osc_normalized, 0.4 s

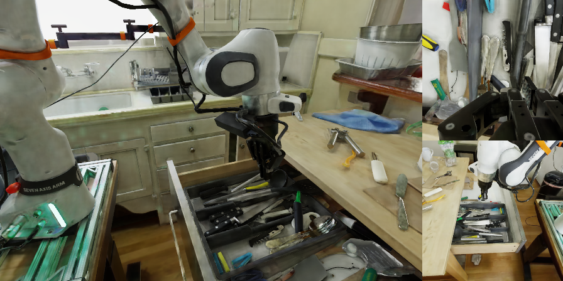R 531 -117 26, 10 -16 -98, -14 97 -17, 13. Camera 269 -535 371, 23 86 -46, 97 -26 -1

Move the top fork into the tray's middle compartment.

[0.152, -0.178, -0.278, 0.035, -0.004, -0.034, 0.70]
